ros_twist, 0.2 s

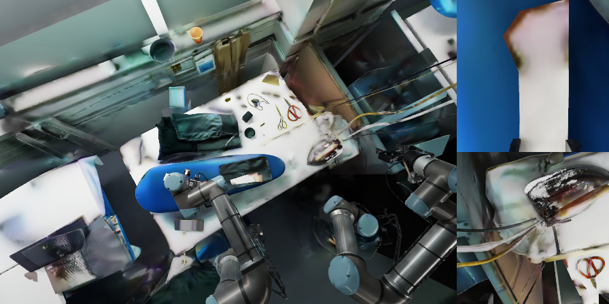R 375 -367 426, 49 -2 -87, 0 100 -2, 88. L 424 575 199, -2 2 -100, -90 44 3, 40. Camera 391 354 1364, 12 -3 -99, -22 -98 0

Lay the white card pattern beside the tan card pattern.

right_twist: {linear: {x: 0.000, y: 0.000, z: 0.000}, angular: {x: 0.00, y: 0.00, z: 0.00}}
right_gripper: {position: 0.088}
left_twist: {linear: {x: 0.040, y: -0.106, z: -0.008}, angular: {x: 0.00, y: 0.00, z: 0.15}}
left_gripper: {position: 0.020}
